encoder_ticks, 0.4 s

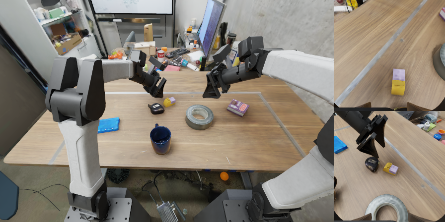R joints 3 93 78 -36 -40 -38, 392 -138 183, 44 67 -60, 83 -55 0, 63. L joints -11 119 93 -25 30 33, 493 89 93, 44 -60 -67, -81 -58 -2, 62. Camera -61 26 545, 69 2 -73, 2 -100 -1
2086,3103,2937,1636,1592,1612,63,1925,3400,3108,1767,2391,2424,62

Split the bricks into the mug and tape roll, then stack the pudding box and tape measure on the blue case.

2126,3288,3098,1450,1466,1354,63,1918,3429,3110,1736,2414,2451,62
